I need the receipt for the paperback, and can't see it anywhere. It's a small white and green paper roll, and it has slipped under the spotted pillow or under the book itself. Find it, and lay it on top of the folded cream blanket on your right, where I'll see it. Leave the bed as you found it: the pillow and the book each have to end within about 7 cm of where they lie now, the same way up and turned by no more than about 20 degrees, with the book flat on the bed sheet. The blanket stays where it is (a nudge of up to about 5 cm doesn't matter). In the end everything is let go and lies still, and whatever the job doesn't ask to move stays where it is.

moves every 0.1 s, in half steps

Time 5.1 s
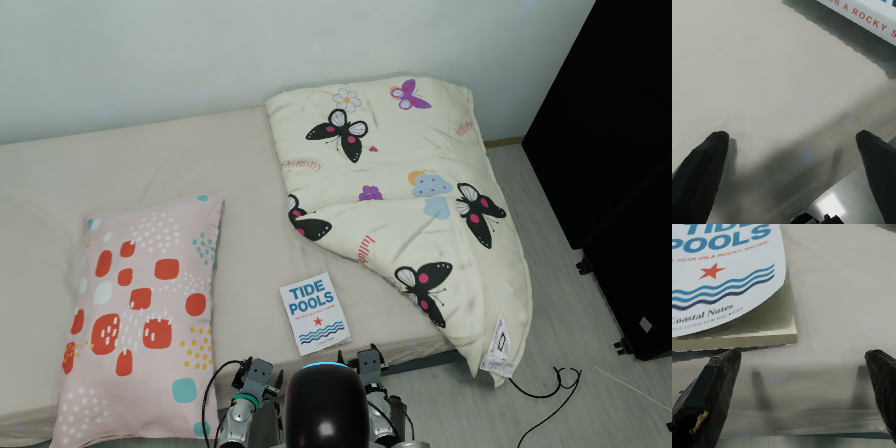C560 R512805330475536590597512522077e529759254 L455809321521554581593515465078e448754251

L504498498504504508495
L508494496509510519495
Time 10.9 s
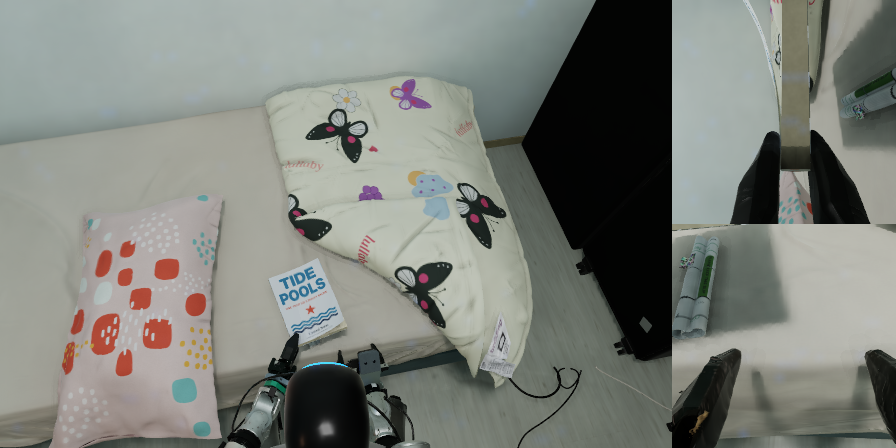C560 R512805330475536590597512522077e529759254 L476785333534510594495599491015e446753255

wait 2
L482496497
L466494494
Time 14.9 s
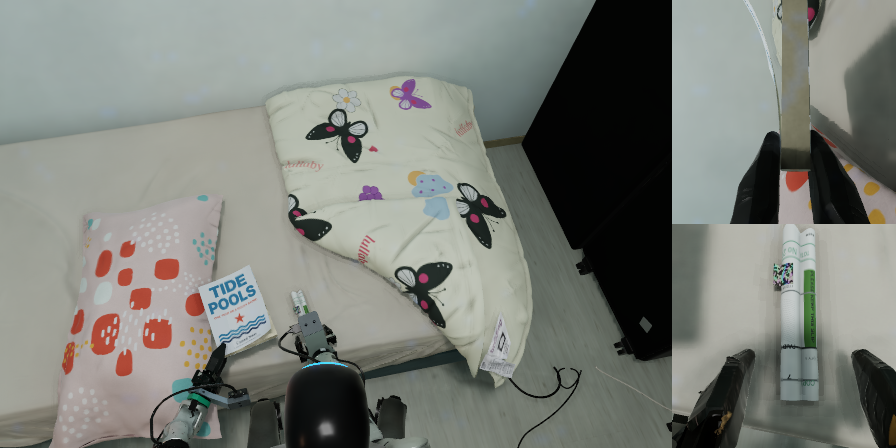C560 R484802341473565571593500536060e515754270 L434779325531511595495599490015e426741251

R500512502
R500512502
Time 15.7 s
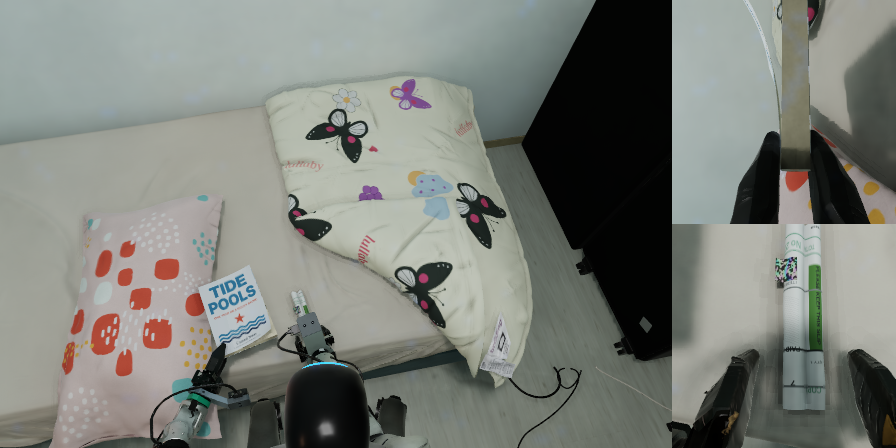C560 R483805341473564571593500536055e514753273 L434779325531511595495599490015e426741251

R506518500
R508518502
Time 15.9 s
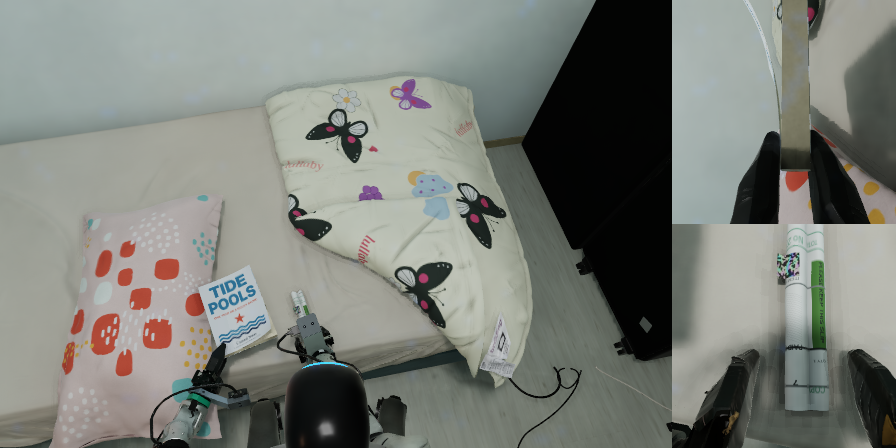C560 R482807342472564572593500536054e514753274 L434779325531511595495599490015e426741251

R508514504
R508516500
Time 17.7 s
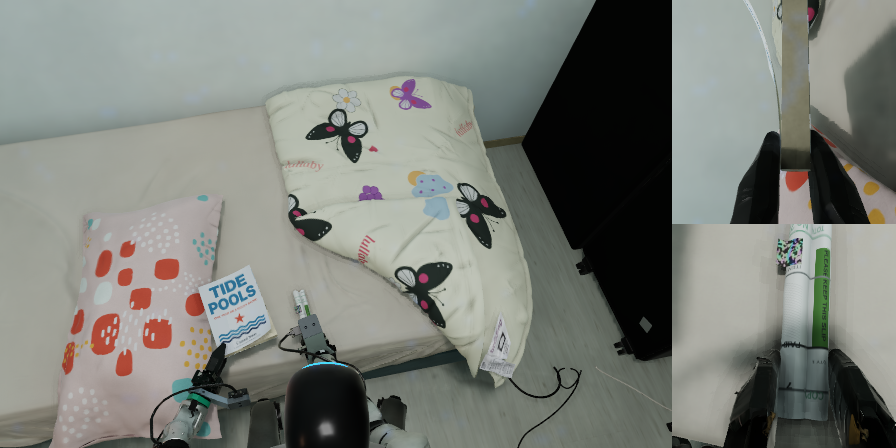C560 R483811342472564572593500536027e514750280 L434779325531511595495599490015e426741251

hold
hold
R504488498
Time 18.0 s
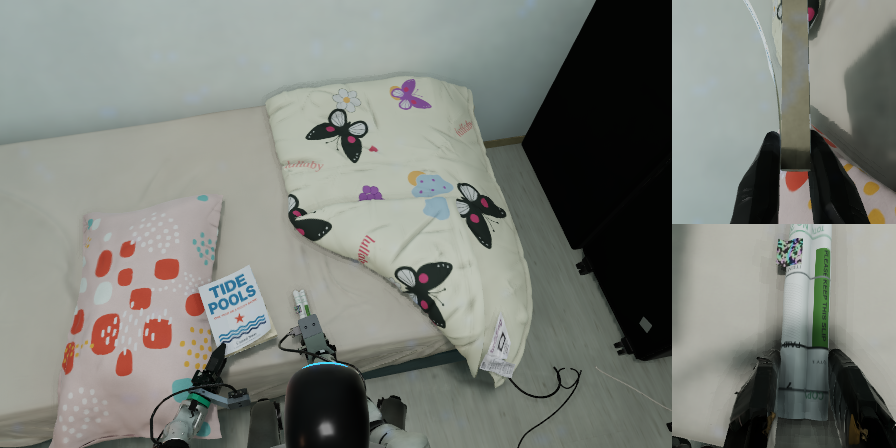C560 R483811342473564572594500535027e514751279 L434779325531511595495599490015e426741251

R508474498
R516446499
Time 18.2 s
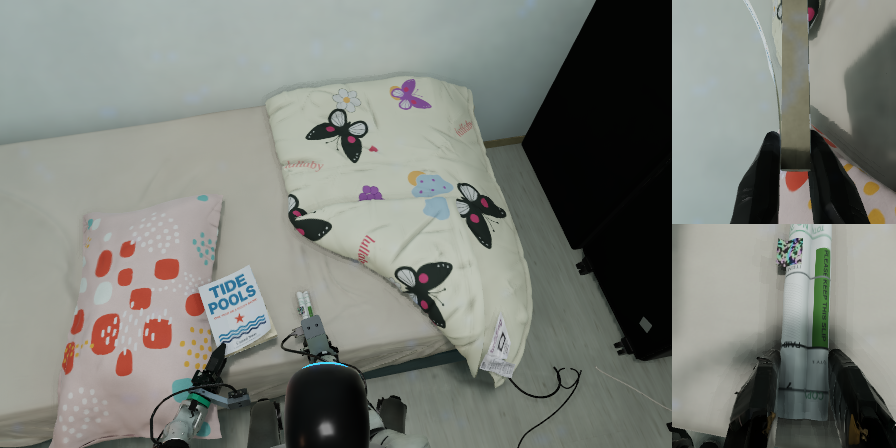C560 R485810341474566571594501534027e515753275 L434779325531511595495599490015e426741251

R518422503
R511426511508498500490
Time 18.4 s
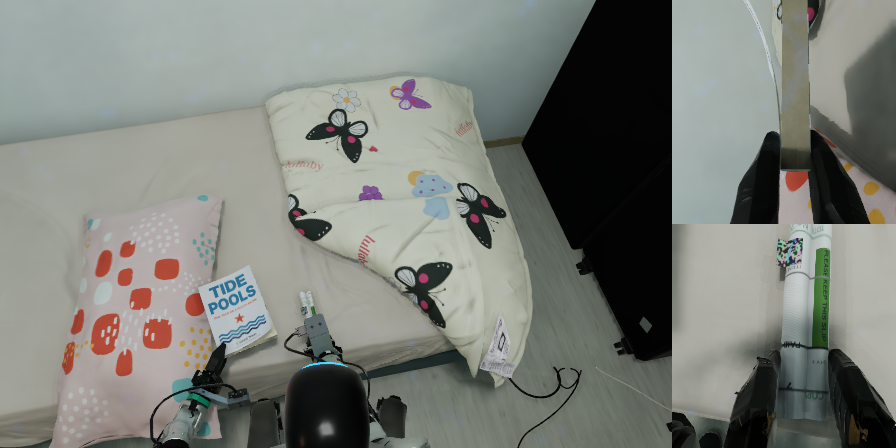C560 R487805340474566570594501534027e516755270 L434779325531511595495599490015e426741251

R523430515510502501490
R537436512508506500490
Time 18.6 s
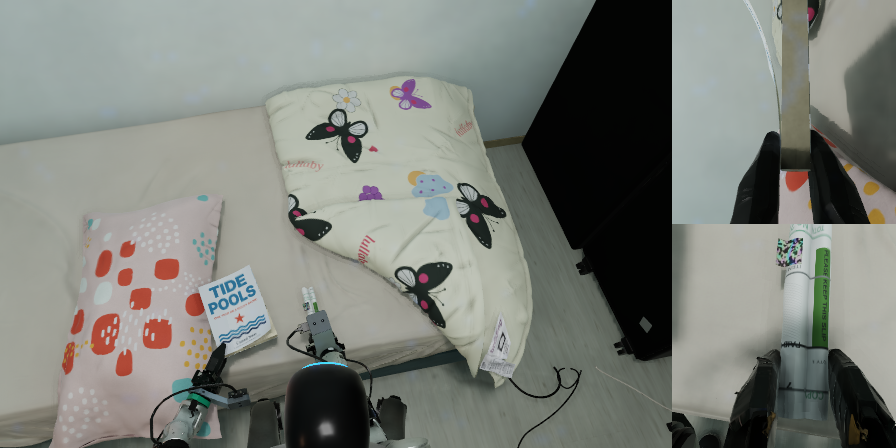C560 R490800341475565571595501532027e517756268 L434779325531511595495599490015e426741251

R545434511508508500490
R549434513510510501490
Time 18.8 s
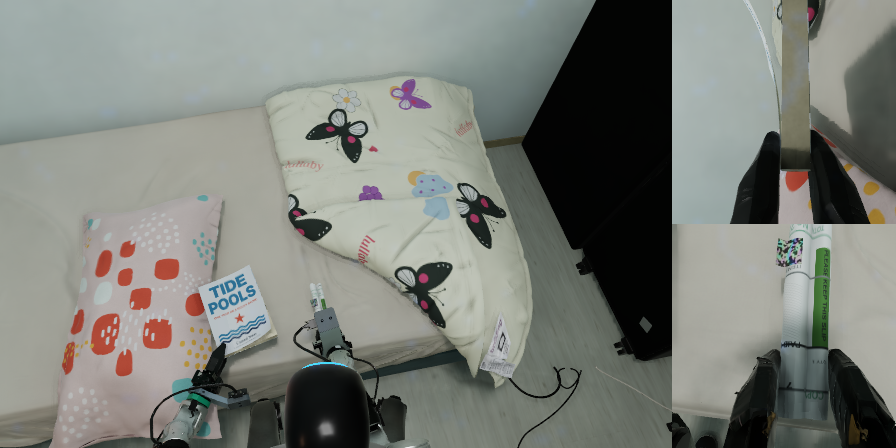C560 R494795341477565573596500529027e518756267 L434779325531511595495599490015e426741251

R555436513510512501490
R561436515510514501490
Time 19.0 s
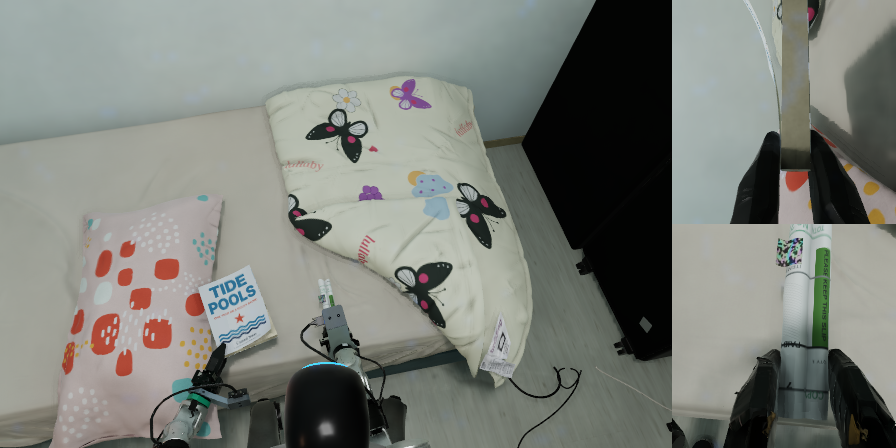C560 R499791342480563575597500526027e520757266 L434779325531511595495599490015e426741251

R543454512508510500490
R545456511508512500490
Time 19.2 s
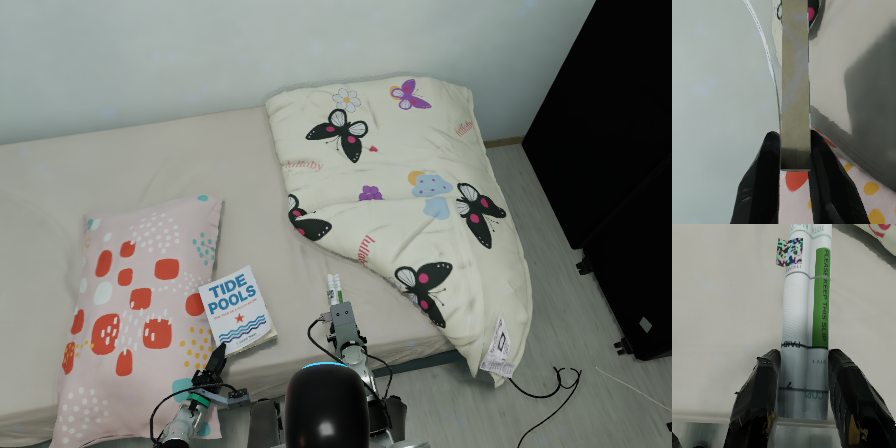C560 R504787343483562576597499522027e521757266 L434779325531511595495599490015e426741251

R555454511508514500490
R569444512508516500490
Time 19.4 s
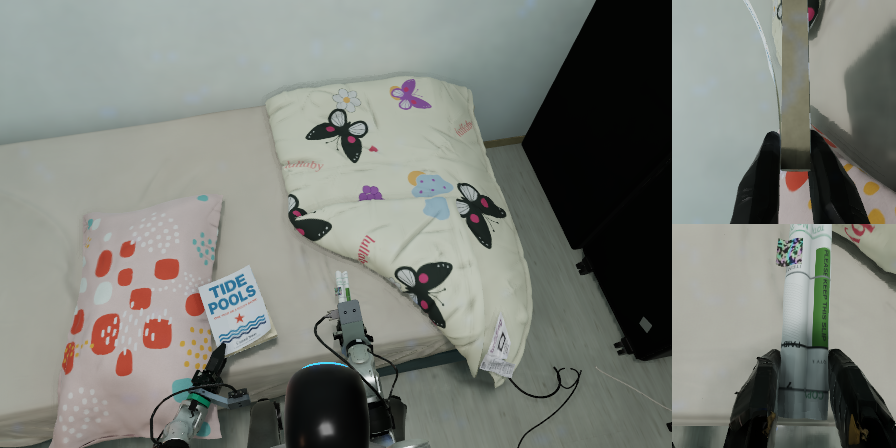C560 R509784344486561578598499518027e522757266 L434779325531511595495599490015e426741251

R548460509506510500490
R547460513508512500490 L514504503
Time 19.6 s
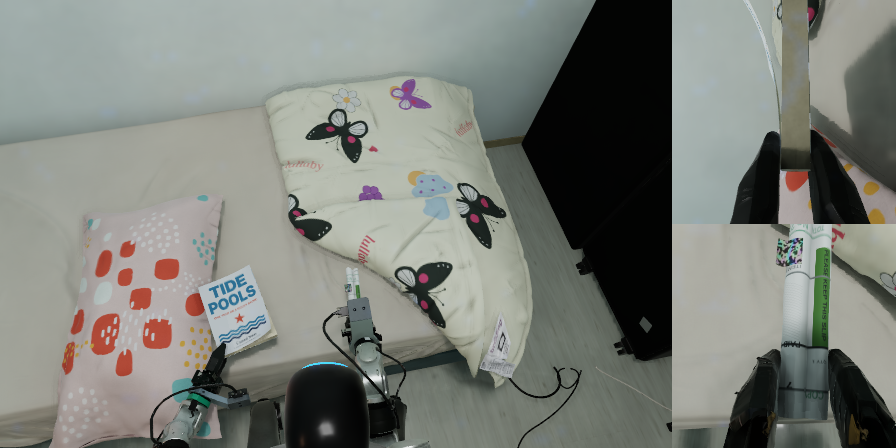C560 R513781344489561579599499515027e523757267 L434779325530511595495599490015e426741251

R557460519510514501490 L526508503
R571454524510516501490 L536510504498500498490
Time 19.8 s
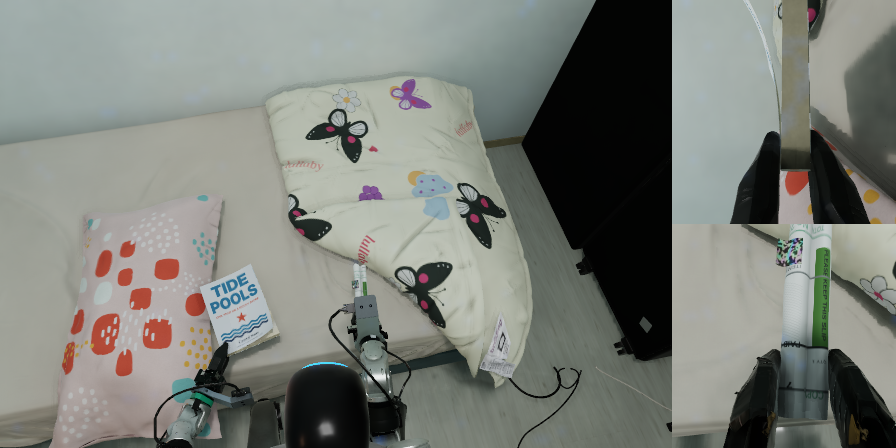C560 R518778346493559580599499510027e524757268 L436779326530510595496599490015e427742251

R575458526510516501490 L556518501
R575462526508516500490 L574524502
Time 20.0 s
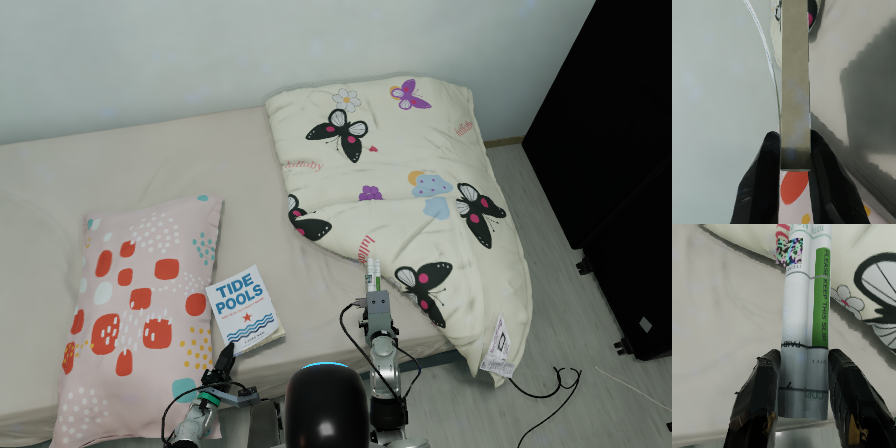C560 R525775348497558582600498505027e526757270 L440781326529511595497599489015e429743250

R573466528508516502490 L582524505
R574472530508518502490 L584524505
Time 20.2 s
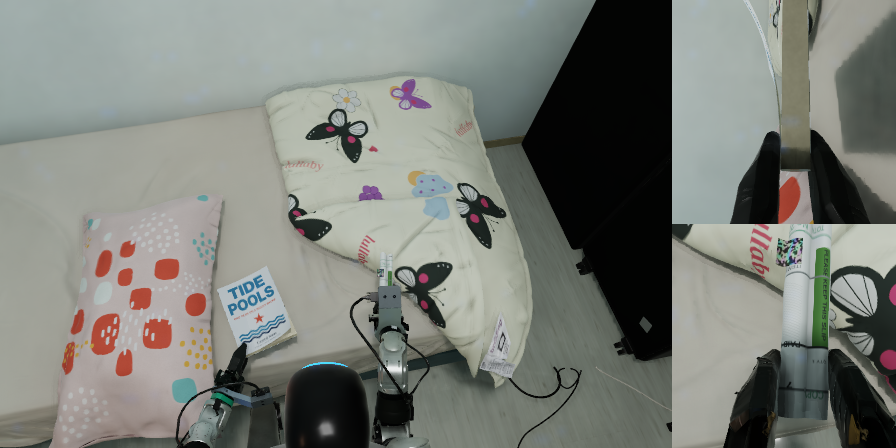C560 R532773350501556583600498500027e528756272 L447783326529512595498599489015e432746250

R574482532508518502490 L584522507500506502490
R578486534508518500490 L588522507500506502490
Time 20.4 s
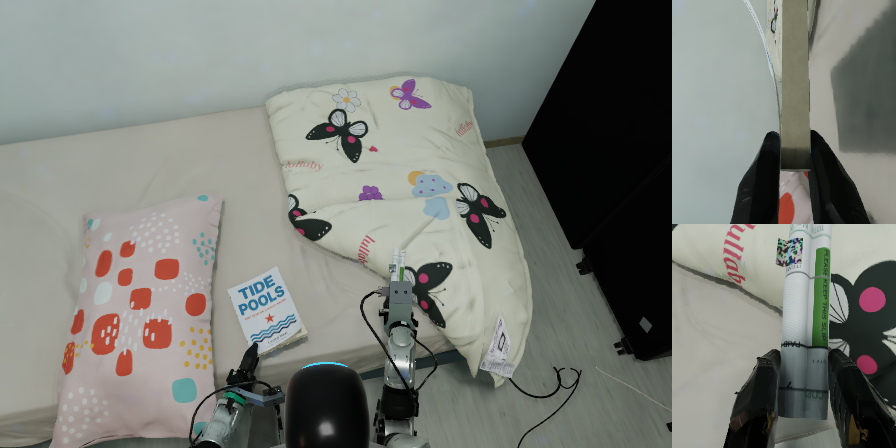C560 R538772353506555583600498494027e530756275 L453785327529512595498599488015e435748250

R551486527508510500490 L562514503500506502490
R550488529508510500490 L560516503500506502490
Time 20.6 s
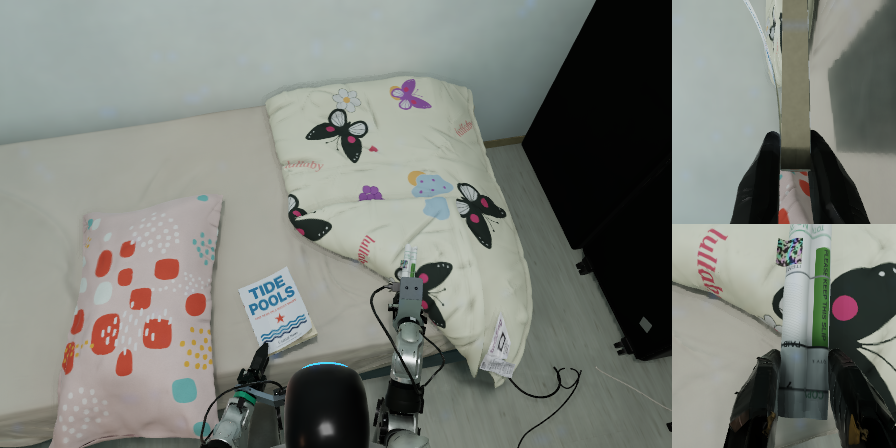C560 R543772355509554583600499490027e532755277 L458787327529512595498599488015e438750251

R558488533510512501490 L568518504500506502490
R568486538510514501490 L582522503500506500490
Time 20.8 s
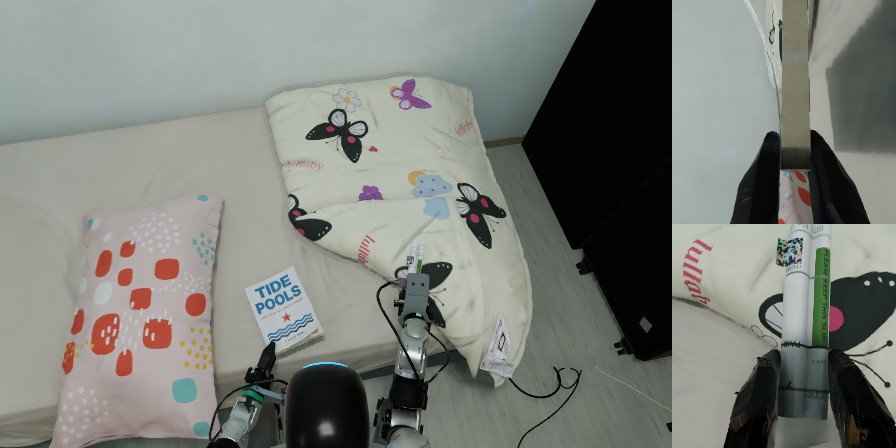C560 R548772358512553584599499487027e533754278 L463788328530512595498599488015e441751252

R552488529508510500490 L564518500500506502490
R545488526508510500490 L556514499500506502490
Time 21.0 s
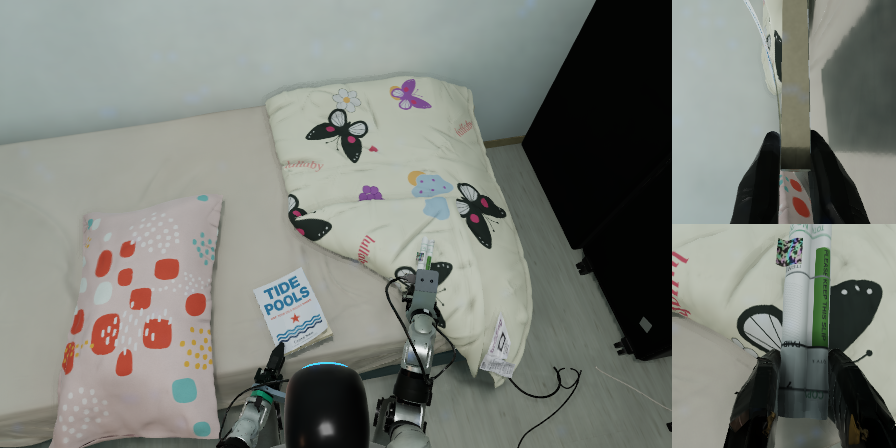C560 R553772360514552584599499484027e535753280 L467790328530512595498599488015e444752253

R541488524508508500490 L554510501500506502490
R539486524508508498490 L554510501500506500490
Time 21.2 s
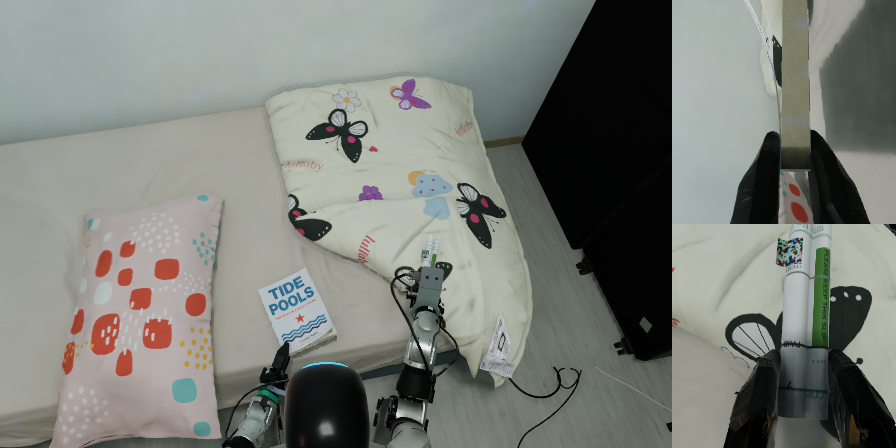C560 R556772362516552584598500481027e535752282 L470791329530513595498599487015e446753253

R533486520506506498490 L548508499500508502490
R527484518506506498490 L542506498502508502490
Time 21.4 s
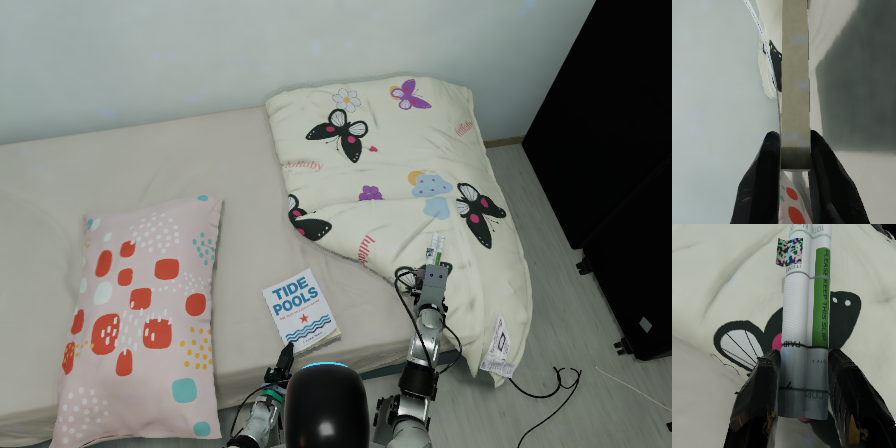C560 R558772363518552584598500479027e536751283 L472792329530513594498599487015e447754254

R523484515506504498490 L540504498502508500490
R519484513508504498490 L538502500502506500490
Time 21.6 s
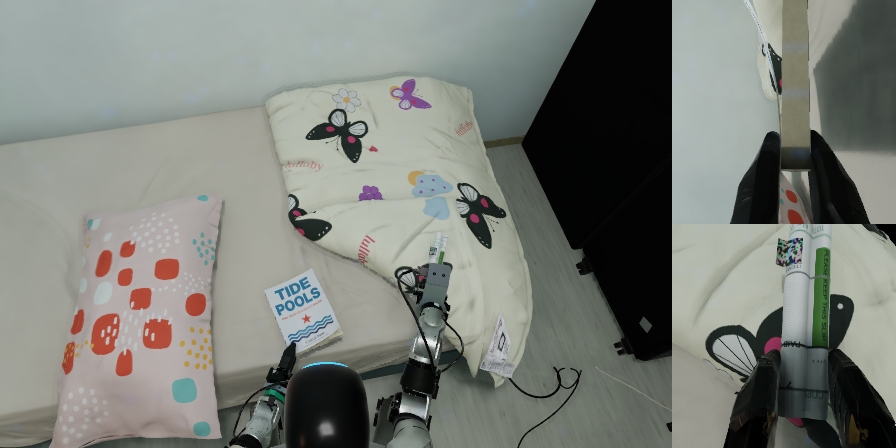C560 R560772364519552584598500478027e537750284 L474792329530514594497599487015e448754255

R519484513508504498490 L538500498502506500490
R519482515508504498490 L538500498502506500490
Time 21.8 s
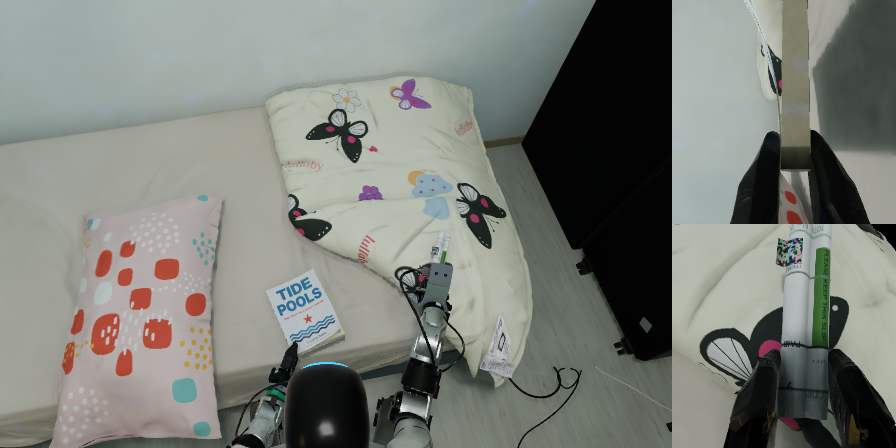C560 R561772364520551584597500477027e537750284 L475793329529514595497599486015e449754255

R519480515506504498490 L538500498502508500490
R513482513506502498490 L534498500502508500490
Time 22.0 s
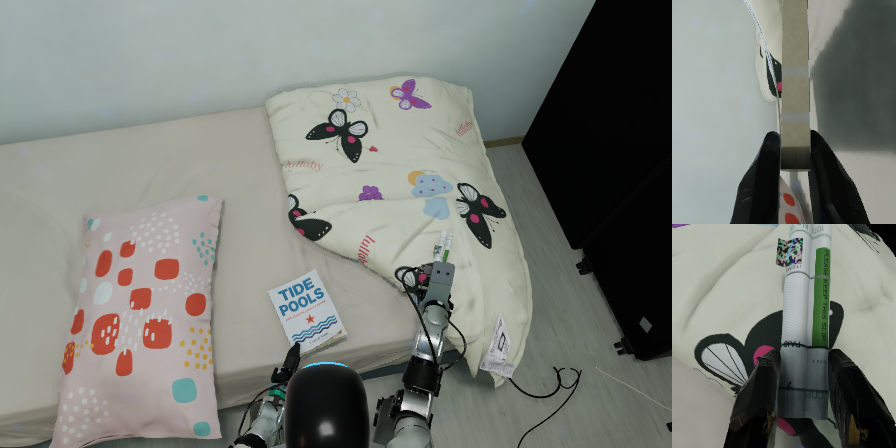C560 R562772365521551584597500476027e538749285 L476793329530514594497599486015e450754255

R510482509506500498490 L528496498504508500490
R506482508506500498490 L526494497504508500490
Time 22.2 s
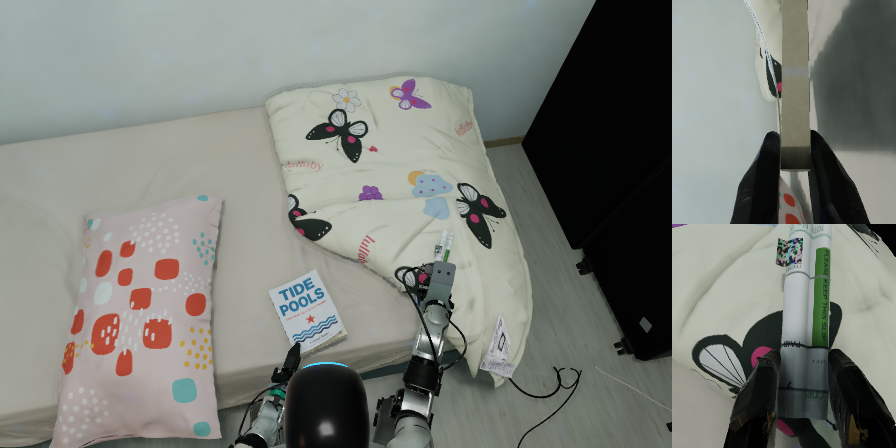C560 R563772365521551583597500476027e538749285 L476793329530514594497599486015e450754255

R506480508506500498490 L526494497502508498490
R506482508506500498490 L528494498502508498490
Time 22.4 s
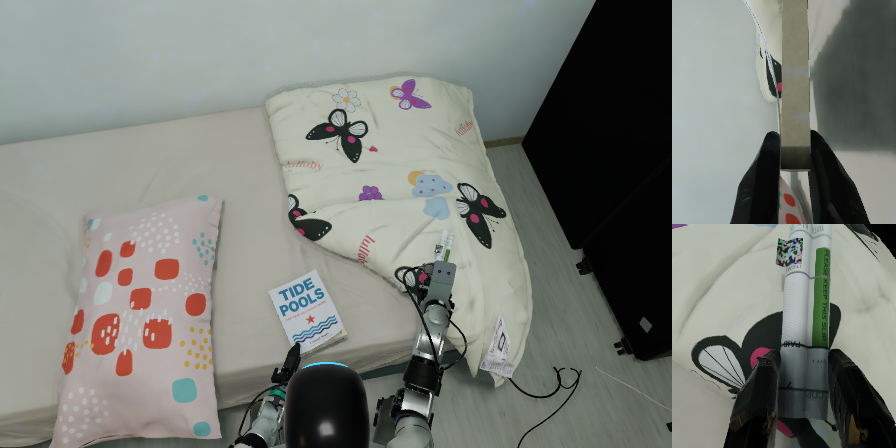C560 R563772365521551584597500476027e538749285 L476793329530514594497599486015e450754256

R504482508506500498490 L526494499502508498490
R504486506 L520494499502506500490
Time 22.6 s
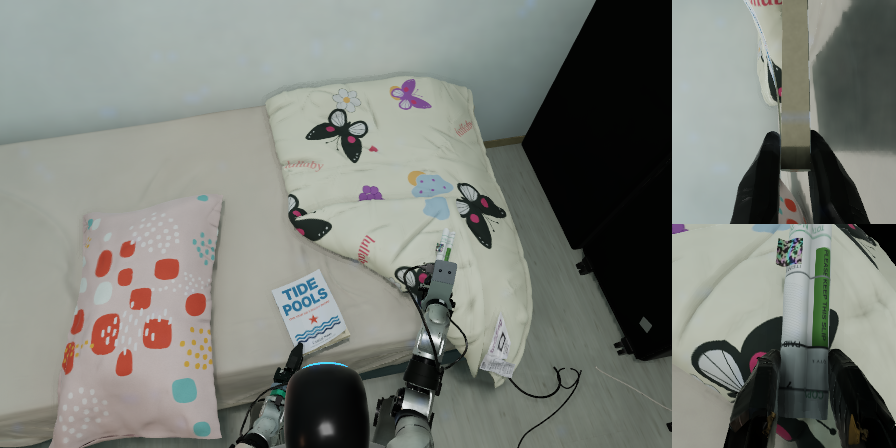C560 R563771365521550584597500476027e538749285 L478793329532513594497599487015e450754256

R502490502 L514496499
R500494502 L506498498
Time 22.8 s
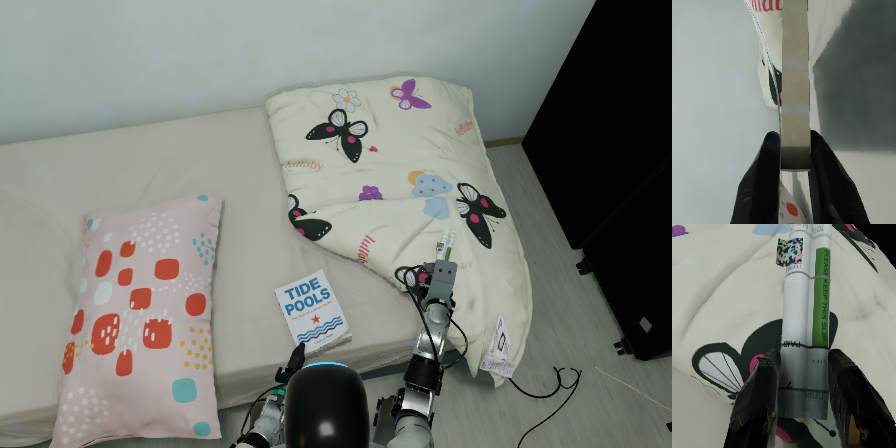C560 R563770366521549585597500476027e538749285 L479793329533513594497599487015e450754256

R500494502
R500498500
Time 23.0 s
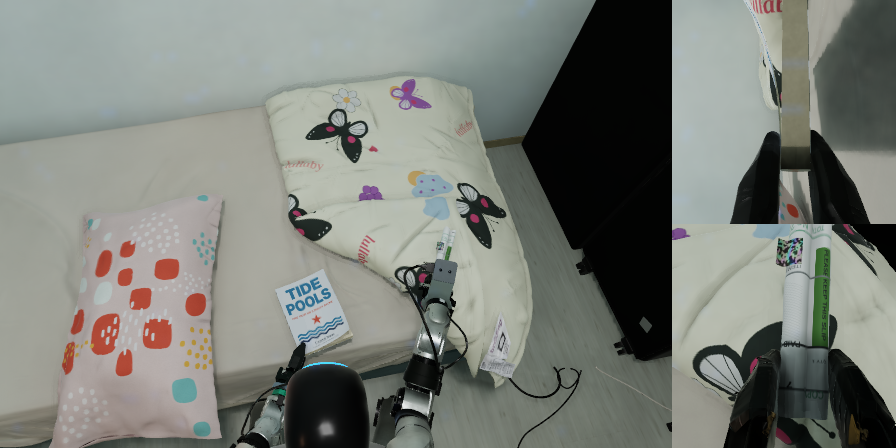C560 R563770366521549585597500476027e538749286 L479793329533513594497599487015e451754256

hold
hold
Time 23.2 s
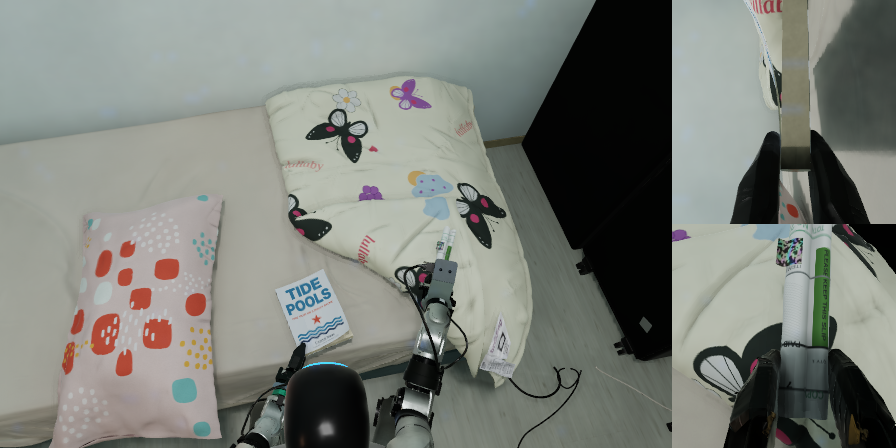C560 R563769366521548585597500476027e538749286 L479793329533513594497599487015e451754256

hold
hold
R500510500 L500508498498500500507
